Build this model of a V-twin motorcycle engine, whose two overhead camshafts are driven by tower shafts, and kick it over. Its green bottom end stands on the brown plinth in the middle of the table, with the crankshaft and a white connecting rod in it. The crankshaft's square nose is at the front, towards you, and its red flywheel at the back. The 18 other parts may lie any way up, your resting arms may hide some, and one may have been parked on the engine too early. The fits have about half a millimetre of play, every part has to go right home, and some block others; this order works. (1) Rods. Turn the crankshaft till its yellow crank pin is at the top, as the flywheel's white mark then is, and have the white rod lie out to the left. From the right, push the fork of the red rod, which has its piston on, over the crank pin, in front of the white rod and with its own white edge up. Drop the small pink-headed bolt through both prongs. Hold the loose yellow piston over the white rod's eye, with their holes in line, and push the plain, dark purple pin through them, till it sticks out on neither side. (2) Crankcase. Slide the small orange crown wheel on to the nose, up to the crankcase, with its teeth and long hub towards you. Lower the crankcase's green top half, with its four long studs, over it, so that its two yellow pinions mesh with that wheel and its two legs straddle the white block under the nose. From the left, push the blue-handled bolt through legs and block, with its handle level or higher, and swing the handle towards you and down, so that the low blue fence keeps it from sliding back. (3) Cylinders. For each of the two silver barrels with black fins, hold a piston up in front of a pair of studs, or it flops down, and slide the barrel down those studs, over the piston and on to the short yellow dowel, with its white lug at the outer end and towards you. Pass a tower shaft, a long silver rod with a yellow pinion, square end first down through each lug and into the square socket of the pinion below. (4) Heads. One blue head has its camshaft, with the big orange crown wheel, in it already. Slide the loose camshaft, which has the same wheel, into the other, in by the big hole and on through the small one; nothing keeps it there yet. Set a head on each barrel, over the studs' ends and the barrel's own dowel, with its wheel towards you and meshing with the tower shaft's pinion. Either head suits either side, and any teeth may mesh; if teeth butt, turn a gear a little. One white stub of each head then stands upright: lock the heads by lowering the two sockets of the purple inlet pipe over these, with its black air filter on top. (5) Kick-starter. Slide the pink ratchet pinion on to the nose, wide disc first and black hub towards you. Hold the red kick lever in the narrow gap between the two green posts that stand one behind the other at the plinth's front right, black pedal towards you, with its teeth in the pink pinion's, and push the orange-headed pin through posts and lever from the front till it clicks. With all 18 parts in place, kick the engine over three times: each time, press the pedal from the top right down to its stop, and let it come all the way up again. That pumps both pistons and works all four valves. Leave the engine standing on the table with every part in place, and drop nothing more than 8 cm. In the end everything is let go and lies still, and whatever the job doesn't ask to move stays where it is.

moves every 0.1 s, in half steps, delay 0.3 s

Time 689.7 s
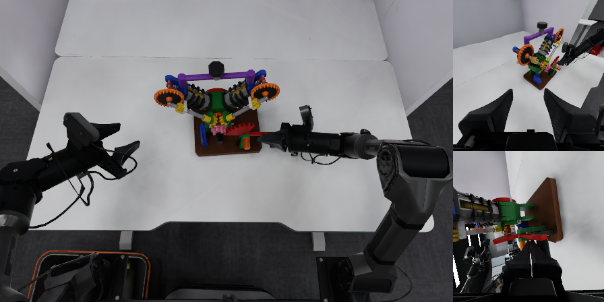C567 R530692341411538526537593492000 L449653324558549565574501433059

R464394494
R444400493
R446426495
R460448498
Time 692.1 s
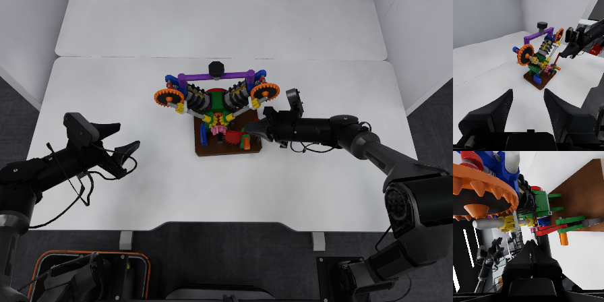C567 R517670338413542525540591489000 L449653324558549565574501433059

R554526501
R552550493498494498500
R550572490496494498500
R541572488494494496500
R537592488492496494500
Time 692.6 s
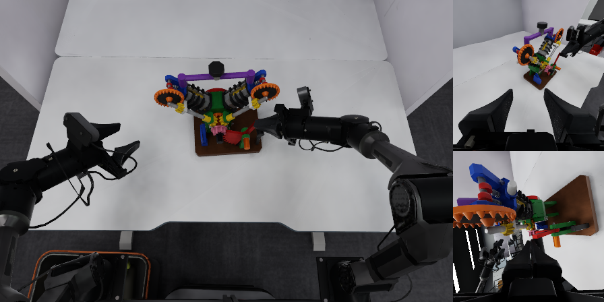C567 R524670340412539528538592490000 L449653324558549565574501433059

R531604486490498492500
R523604485488498493500
R515604481488498491500
R507590484490498492500
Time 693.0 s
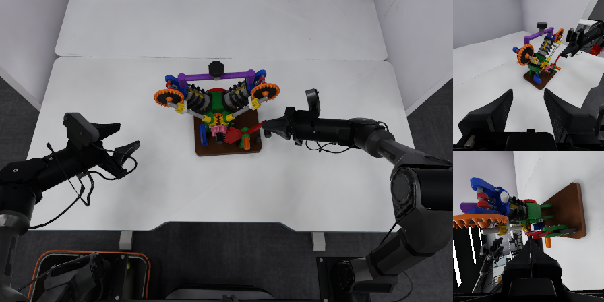C567 R530675342411536527536593495000 L449653324558549565574501433059

R503570486494498494500
R501546488494500498500
R499538488
R497536488
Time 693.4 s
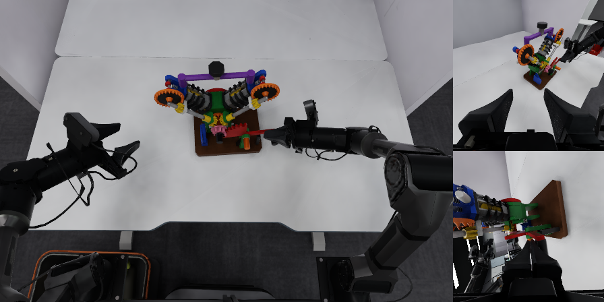C567 R531687340412540525539592491000 L449653324558549565574501433059

R497540488
R495540488
R495538488
R495536486
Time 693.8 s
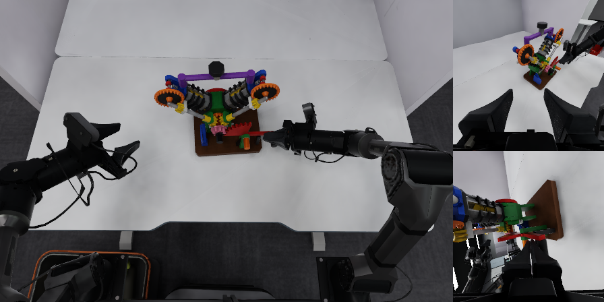C567 R531690341412540526539592491000 L449653324558549565574501433059

R495536486496498496500
R495532484494498496500
R497530484494498496500
R497530484492498498500
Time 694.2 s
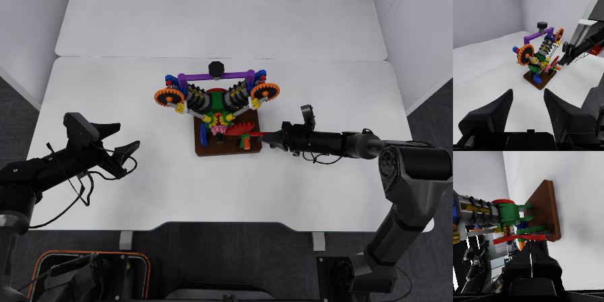C567 R531692341412539527539592492000 L449653324558549565574501433059

R499530484492498496500
R499530484492498496500
R499530484492498496500
R499530484492498496500
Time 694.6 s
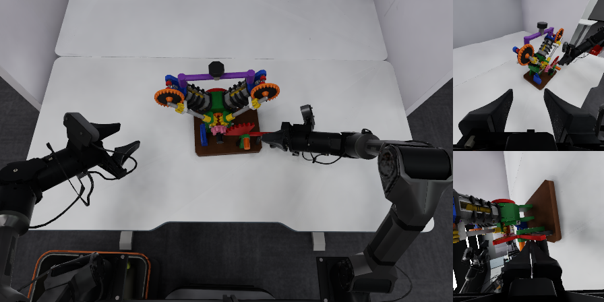C567 R531692341412539527538592492000 L449653324558549565574501433059

R499528486492498496500
R501528486492500496500
R501528486492500496500
R507494486492498494500
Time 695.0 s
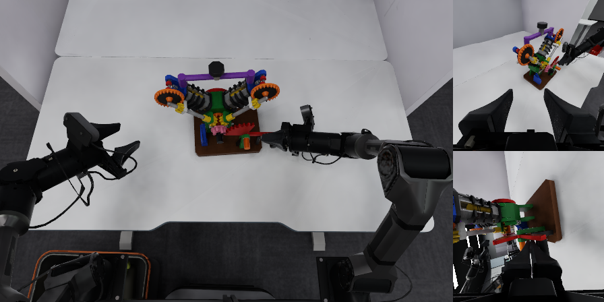C567 R530692341412538527538592492000 L449653324558549565574501433059

R513458485492498494500
R501428486492500494500
R485400487
R464398492
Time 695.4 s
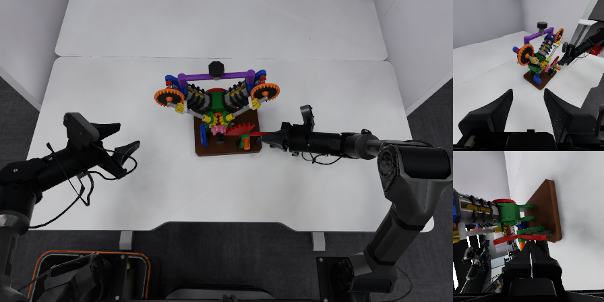C567 R531691340412541525539591489000 L449653324558549565574501433059

R443404491
R446430495
R458452496
R472468497
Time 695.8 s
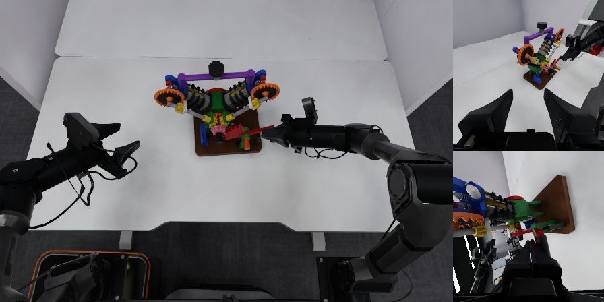C567 R526678339413542525540591487000 L449653324558549565574501433059

R480474501
R482476501
R482474503
R482474503
